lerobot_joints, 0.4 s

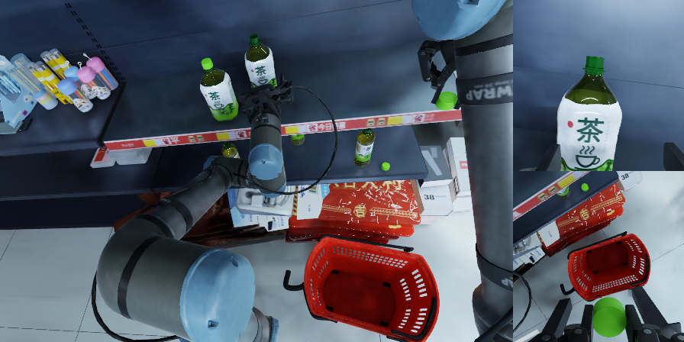R joints -54 -113 -19 -138 92 46, 499 -98 277, -1 0 -100, -18 -98 0, 31. L joints -83 -97 -120 32 105 -9, 636 320 132, 93 36 -6, 37 -92 14, 87. Camera 71 0 674, 42 35 -83, 38 -91 -19
{"right_j1.pos": -53.6, "right_j2.pos": -112.7, "right_j3.pos": -19.4, "right_j4.pos": -138.5, "right_j5.pos": 91.8, "right_j6.pos": 46.4, "right_grip.pos": 35, "left_j1.pos": -82.6, "left_j2.pos": -96.9, "left_j3.pos": -119.5, "left_j4.pos": 31.6, "left_j5.pos": 104.6, "left_j6.pos": -9.3, "left_grip.pos": 99}

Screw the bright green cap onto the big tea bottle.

{"right_j1.pos": -53.6, "right_j2.pos": -112.7, "right_j3.pos": -19.4, "right_j4.pos": -138.5, "right_j5.pos": 91.8, "right_j6.pos": 46.4, "right_grip.pos": 0, "left_j1.pos": -80.8, "left_j2.pos": -97.9, "left_j3.pos": -118.4, "left_j4.pos": 29.9, "left_j5.pos": 105.9, "left_j6.pos": -1.6, "left_grip.pos": 100}
